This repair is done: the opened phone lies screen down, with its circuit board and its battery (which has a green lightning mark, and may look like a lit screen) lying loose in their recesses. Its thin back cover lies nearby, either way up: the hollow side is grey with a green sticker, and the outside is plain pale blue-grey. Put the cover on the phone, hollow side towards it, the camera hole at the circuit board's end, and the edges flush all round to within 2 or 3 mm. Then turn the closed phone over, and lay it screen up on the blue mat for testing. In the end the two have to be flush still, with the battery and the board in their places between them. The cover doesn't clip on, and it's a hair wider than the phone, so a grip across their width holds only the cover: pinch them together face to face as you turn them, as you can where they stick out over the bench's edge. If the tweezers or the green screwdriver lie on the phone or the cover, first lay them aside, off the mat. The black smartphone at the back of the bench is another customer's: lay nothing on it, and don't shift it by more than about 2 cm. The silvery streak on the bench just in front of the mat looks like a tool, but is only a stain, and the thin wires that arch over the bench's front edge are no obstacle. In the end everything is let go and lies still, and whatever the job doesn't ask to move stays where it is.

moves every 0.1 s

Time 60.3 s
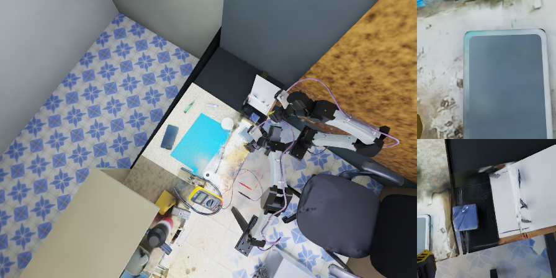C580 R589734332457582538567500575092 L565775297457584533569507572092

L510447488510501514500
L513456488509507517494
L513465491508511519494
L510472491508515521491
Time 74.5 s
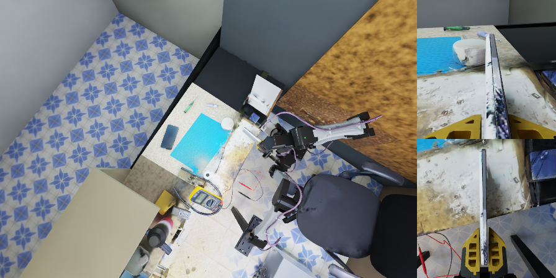C580 R575739294469591527566500575092 L576774292425504567566492575010

L498473498570498438491
L497473498570498438491
L497472499570498438491
L497485498559498449491
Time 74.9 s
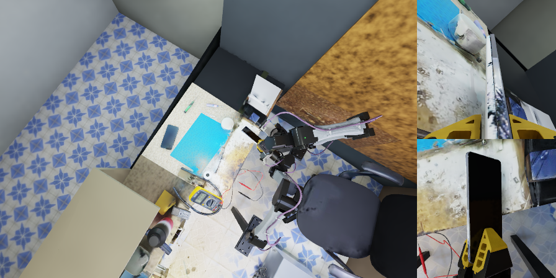C580 R575739294469591527566500575092 L576773292427505568539421548010

L497496499547498460491
L497498499533499473491
L497507498525499480491
L498509499521499484491
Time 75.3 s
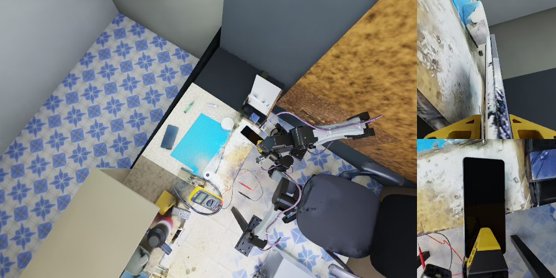C580 R575739294469591527566500575092 L576777291427505568515404522011

L498507500520499485491
L498500502517499488491
L499496502514499490491
L499495502512499492491
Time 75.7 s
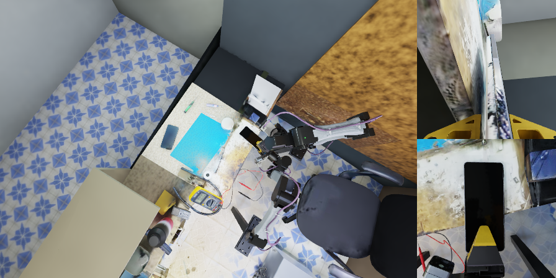C580 R575739294469591527566500575092 L576781291428504569505401512011

L499495501510499494491
L498497501508499496491
L498499500505499497491
L498501500504499498491
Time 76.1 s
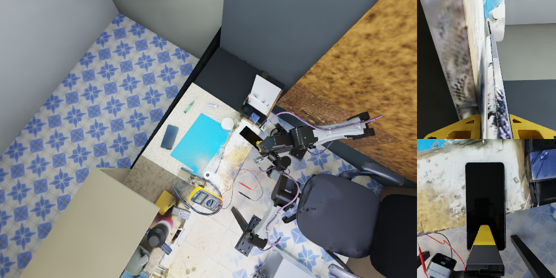C580 R575739294469591527566500575092 L576782292428503569501400506010

L498502500
L498502500
L497501499
L497500498
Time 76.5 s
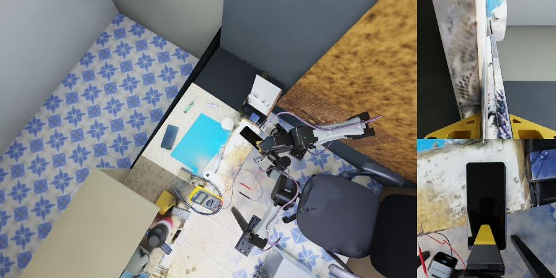C580 R575739294469591527566500575092 L576782292428503569499400503010

L497500498
L497500498
L497500498
L497500498
L497500498
L497500498
L497500498
L498500498
L498500498
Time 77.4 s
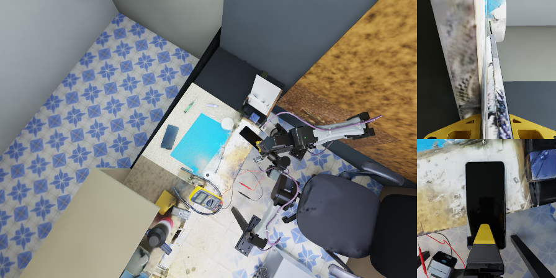C580 R575739294469591527566500575092 L575782292427502569500400503010

hold
hold
hold
hold
hold
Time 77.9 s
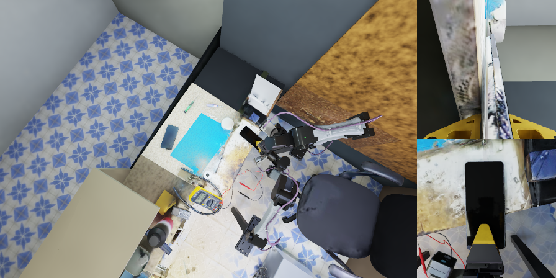C580 R575739294469591527566500575092 L575782292427502569500400503010

hold
hold
hold
L500500500499500500540
L500500500499500500540
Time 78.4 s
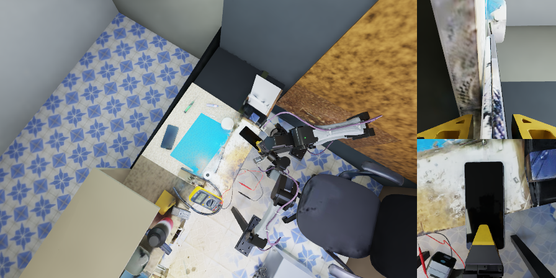C580 R575739294469591527566500575092 L575782291427502569500400503035

L500500501500500500534
L501500501500500500508
hold
hold
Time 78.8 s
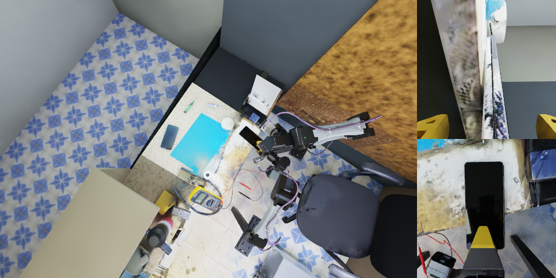C580 R575739294469591527566500575092 L575782291427502569500400504055

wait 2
R497514502501500502500 L506499497
R495529505503500504500 L511500492
R492540507505500506500 L516499487
R486526505504500508500 L513499488
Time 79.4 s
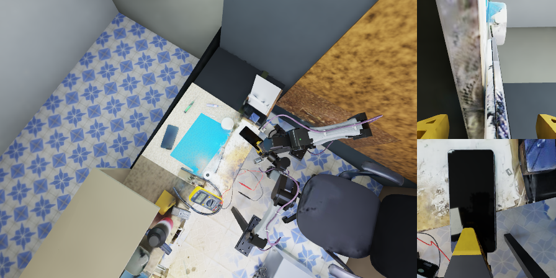C580 R578750296472591530566495575092 L576783290427502568500400504055

R479522504504499512500 L517499487
R475523505505499514500 L518497486
R478534507506499513500 L519496484
R480522505505499511500 L516496487
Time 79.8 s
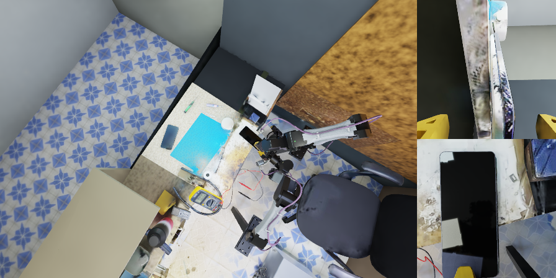C580 R577761298467588534567496575092 L580784286427503568501400505055

R477523505505499511500 L517494487
R475527505505499511500 L517494486
R480535506505500509500 L518494484
R482533504504499507500 L516493488
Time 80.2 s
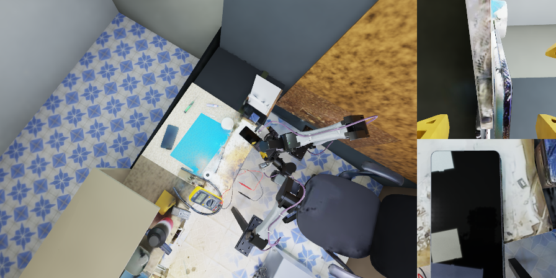C580 R575771299463585537566496575092 L584784283427502569501400505055

R481523502502499508500 L511492492
R481517501501499508500 L506492496
R484514501501499506500 L504492497
R487513502501500505500 L504492498
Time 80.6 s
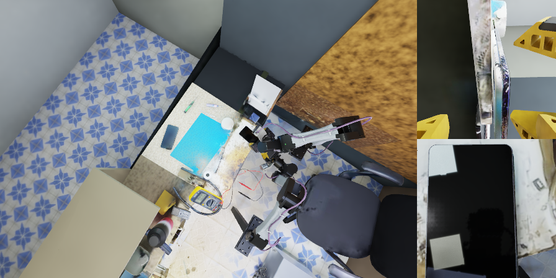C580 R572777299459583537566499575092 L585784282427502568501400504055

R489512502501500504500 L505492498
R491508502501500503500 L505492498
R491508503 L505492498
R492508503 L505492498
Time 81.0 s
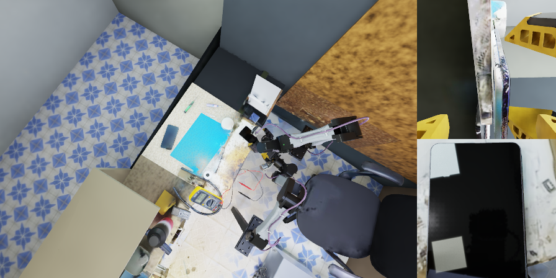C580 R571779299458583537566500575092 L585784282427502568501400504055

R493508504 L505492498
R495510504 L505492499
R494510504 L505492500
R495509504 L504491501
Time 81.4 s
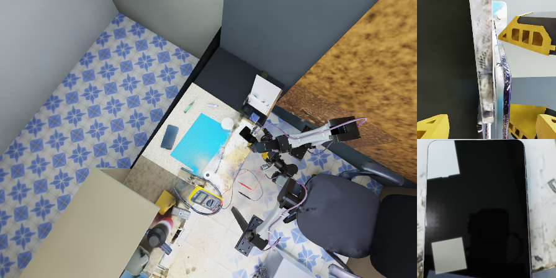C580 R571781299458582537566500575092 L585784281427502568501400505055

R495507504 L502491501
R495504503 L502491502
R495504503 L502491502
R496504503 L503491502
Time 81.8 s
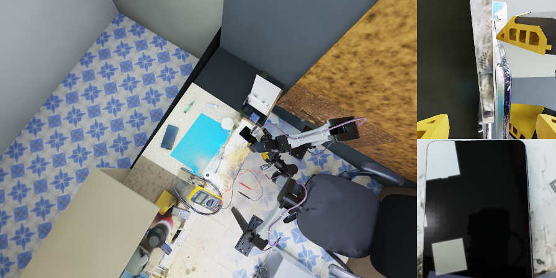C580 R570781299457582537566500575092 L585785281427502568501400505055

R496504503 L503491502
R497505503 L502491502
R497504503 L503491502
R496504503 L503491502
R497504503 L503491502
R497504503 L503491502
R497505503 L503491502
R497504503 L503492502
R497504503 L502493502
R497504503 L501496501
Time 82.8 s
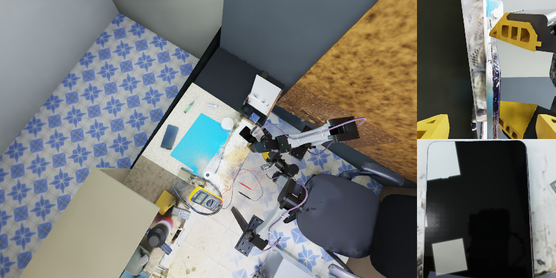C580 R570781299457582537566500575092 L586783281427502568500400504055

R497505503
R497505503
R497504502
R497502502
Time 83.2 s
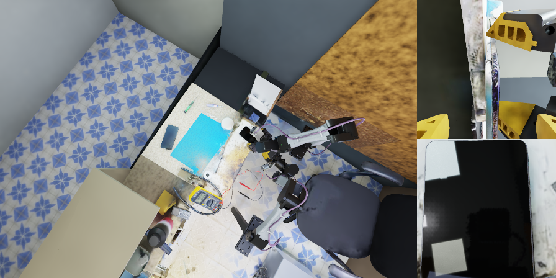C580 R570782299457582538566500575092 L586782281427502568500400503055

R497502502
R498502502
R498502502
R498502502
R498502502
R498502502
R498502502
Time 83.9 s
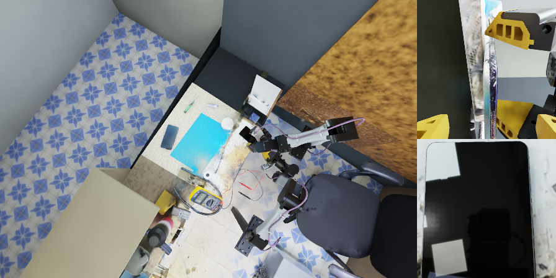C580 R570782300457582538566500575092 L586782281427502568500400503055

R499502501
hold
hold
hold
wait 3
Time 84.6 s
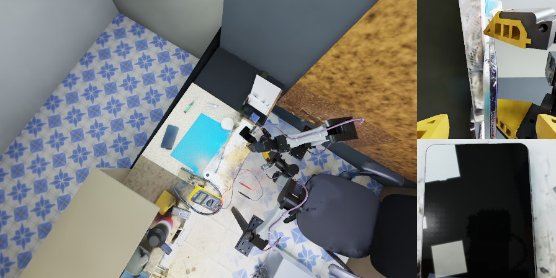C580 R569782300456582538566500575092 L586782281427502568500400503055

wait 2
R499502499
R497504497
R498503497500500500493
R499503496499500499493
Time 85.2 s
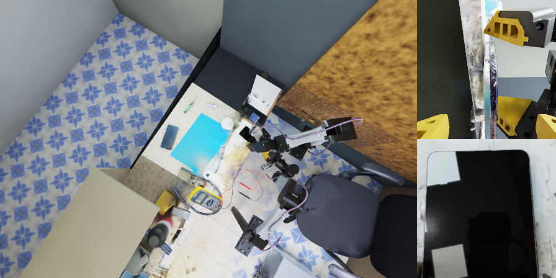C580 R568782300455580540566500575088 L586782281427502568500400503055

R501503496499500498486
R502503496498500498486
R502504496498499498486
R502504496498499497486
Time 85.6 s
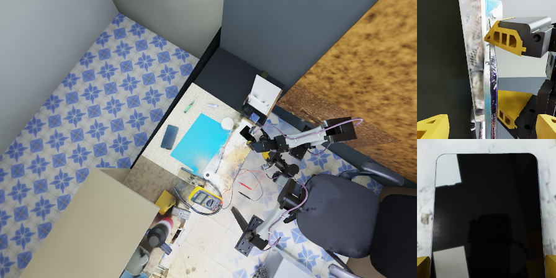C580 R568782301455580540567500575071 L586782281427502568500400504055

R503504496498499497486
R502504495498499497486
R502504495498499497493
R502503495498499497493
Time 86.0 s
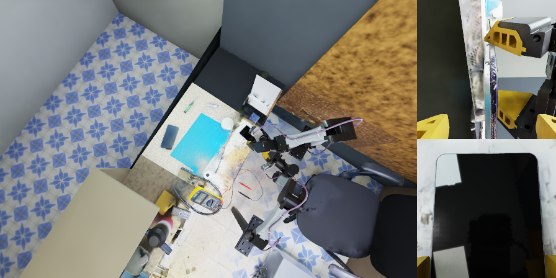C580 R568782301455580540567500575070 L586782281427502568500400504055

R499494495498499501493
R496484494497499504490
R493475494497499508490
R490466494496499511490
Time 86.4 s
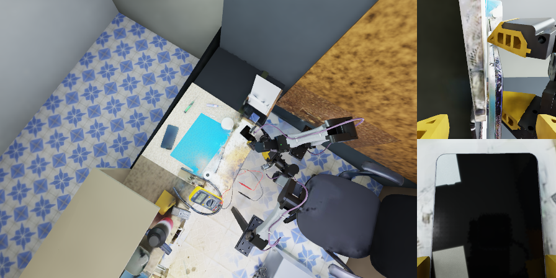C580 R568780301454579540567501575070 L586782281427502568500400504055

R484448496496497510490
R481436499497495507490
R469441499498492503490
R459449500498492502490
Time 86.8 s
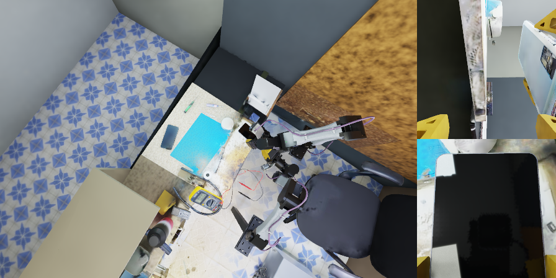C580 R562766301448577537564506577070 L586782281427502568500400504055

R458463499499491500490
R457481498499490497490
R455490497499490497490
R451491497498491499490
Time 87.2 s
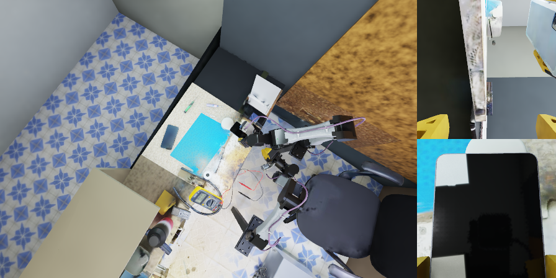C580 R549763302449579535559502581070 L586782281427502568500400504055

R460488496498493502490
R457485496498493503490
R454485497498493503490
R445485498498492503490
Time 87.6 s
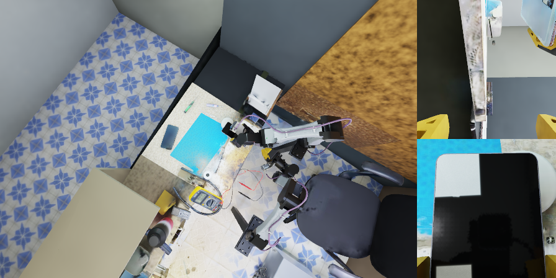C580 R538764302450580532555500584070 L586782281427502568500400504055

R456486498497494504490
R458486497498493503490
R456486497498493502490
R447486497498492503490
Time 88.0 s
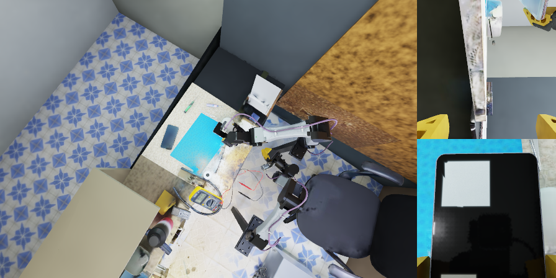C580 R526764303449581530551500586070 L586782281427502568500400504055

R457486497497494503490
R460490497497493502490
R458492497498493501490
R450495498498492501490
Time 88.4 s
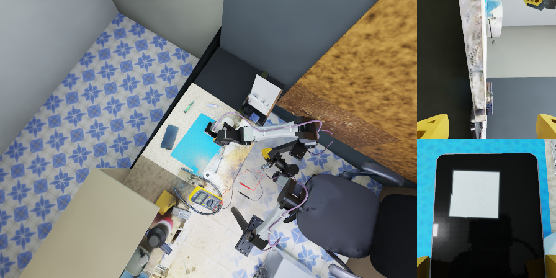C580 R513765304449581528546499589070 L586782281427502568500400504055

R461493497498494502490
R469503497498493502490
R475509497498493501490
R474510496497494502490
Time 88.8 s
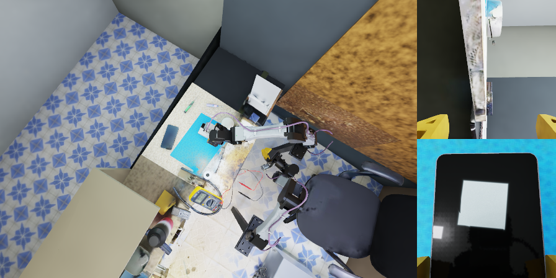C580 R506771304450583526542497591070 L586782281427502568500400504055

R475510496497494503490
R477505496497495504490
R475499496497495506490
R474495496497495508490
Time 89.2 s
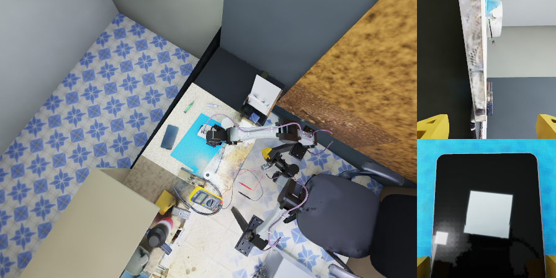C580 R504780304453585524539495592070 L586782281427502568500400504055

R474492497497496508490
R476490497497497508490
R478492496497497508490
R482495496497497507490
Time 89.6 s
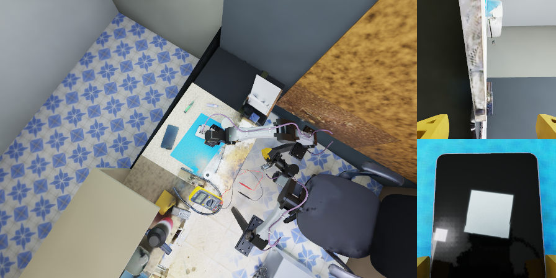C580 R501781304451584524538496593070 L586782281427502568500400504055

R484495496497498506490
R485498496497498506490
R487500496497498505490
R488500496497498505490
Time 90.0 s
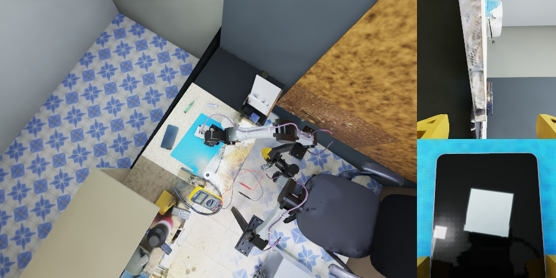C580 R500781304449583524537496593070 L586782281427502568500400504055

R489500496497498504490
R491500496497498503490
R491499496497498503490
R492499496497498503490
R492499496497498503490
R492499496497498503490
R492499496497498503490
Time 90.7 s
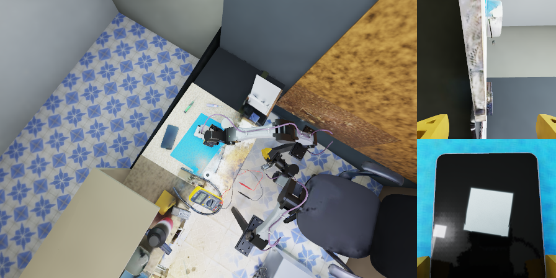C580 R499781304449583524537497593070 L586782281427502568500400504055

R492499496497498503490
R493499496497498502490
R494499496498499502490
R496499497
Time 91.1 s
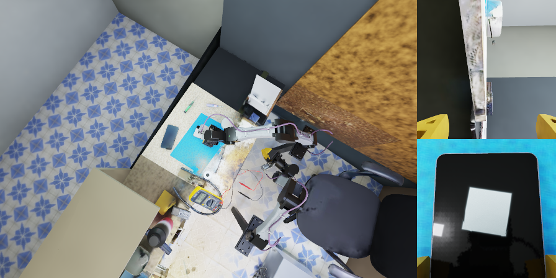C580 R498781304447582522537499593070 L586782281427502568500400504055

R496498497
R497498497
R497498497
R497498497
R497498497
R497498497
R497498497
R497498497
R498498497
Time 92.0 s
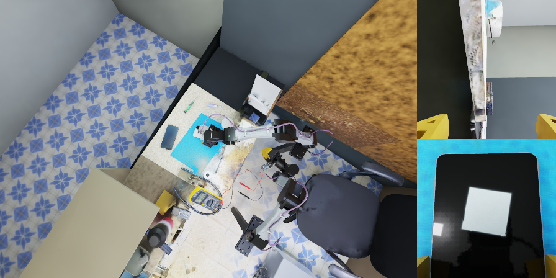C580 R498782304447582521536499593070 L586782281427502568500400504055

R499498498
R499498498
R499498498
R500498498
R500498499
R500498499
R500499499
R500500499
R500500499499500500523
R500500499499500500523
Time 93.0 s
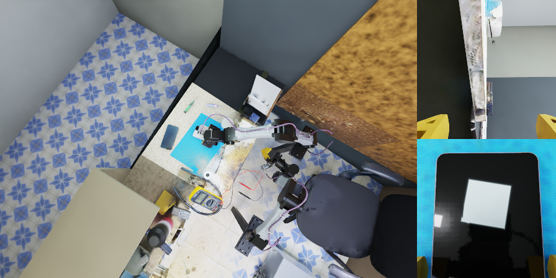C580 R497782303447582521536500593084 L586782281427502568500400504055

R500500499500500500516
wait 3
R499491500500500501500
R498482500500500503500
R497475500500500504500
R496467500500500506500
R502455498500500506500
R509443495500501505500
R522430490500501504500
